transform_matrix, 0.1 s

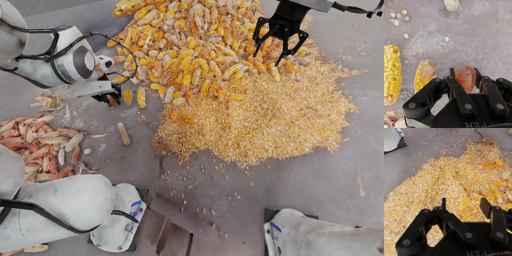R 490 -140 269, -49 23 -84, 42 91 0, 66. L 413 469 17, -20 -7 -98, -34 94 1, 37. Camera 74 3 703, 35 11 -93, 14 -99 -7
right matrix: -0.761 0.422 -0.493 0.490 0.355 0.907 0.227 -0.140 0.543 -0.002 -0.840 0.269; gripper: 0.066
left matrix: -0.918 -0.342 -0.201 0.413 -0.336 0.940 -0.067 0.469 0.212 0.006 -0.977 0.017; gripper: 0.037

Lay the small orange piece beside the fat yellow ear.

right matrix: -0.761 0.420 -0.494 0.490 0.354 0.907 0.226 -0.140 0.544 -0.003 -0.839 0.269
left matrix: -0.918 -0.343 -0.198 0.412 -0.335 0.939 -0.074 0.468 0.212 -0.001 -0.977 0.019; gripper: 0.048
